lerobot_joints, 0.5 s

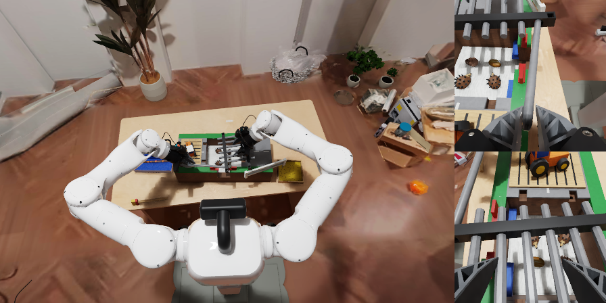R joints 12 -49 -26 -83 61 21 50, 478 -56 204, 3 59 -81, 100 -5 0, 65. L joints -14 -29 29 -94 -55 8 -58, 412 143 204, -2 -67 -74, -100 2 1, 9. Camera -173 -20 1273, 52 0 -86, -4 -100 -2
{"right_j1.pos": 12.2, "right_j2.pos": -49.0, "right_j3.pos": -25.6, "right_j4.pos": -83.3, "right_j5.pos": 61.3, "right_j6.pos": 20.8, "right_j7.pos": 50.1, "right_grip.pos": 78, "left_j1.pos": -13.9, "left_j2.pos": -28.5, "left_j3.pos": 29.3, "left_j4.pos": -93.6, "left_j5.pos": -55.4, "left_j6.pos": 8.0, "left_j7.pos": -58.0, "left_grip.pos": 11}

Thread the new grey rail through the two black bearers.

{"right_j1.pos": 12.2, "right_j2.pos": -49.2, "right_j3.pos": -25.6, "right_j4.pos": -83.3, "right_j5.pos": 61.4, "right_j6.pos": 20.7, "right_j7.pos": 50.2, "right_grip.pos": 57, "left_j1.pos": -14.1, "left_j2.pos": -27.7, "left_j3.pos": 29.4, "left_j4.pos": -93.6, "left_j5.pos": -55.1, "left_j6.pos": 7.5, "left_j7.pos": -58.5, "left_grip.pos": 0}
